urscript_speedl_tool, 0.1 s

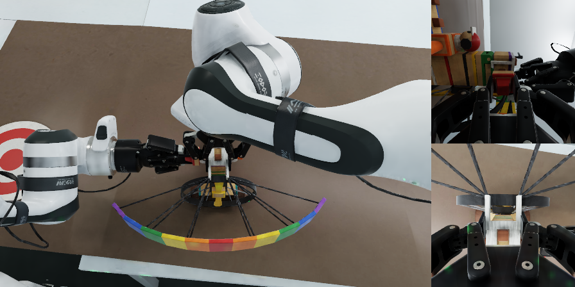R 1 659 320, 0 96 -28, -100 0 -3, 44. L -58 673 350, 100 1 0, 1 -100 2, 31. Camera 859, -1 87 49, 100 1 0

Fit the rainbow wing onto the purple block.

speedl(in_tool([0.000, 0.000, 0.000, 0.00, 0.00, 0.00]), a=5) # right
rq_move(245) # right
speedl(in_tool([0.000, 0.000, 0.000, 0.00, 0.00, 0.00]), a=5) # left
rq_move(253) # left
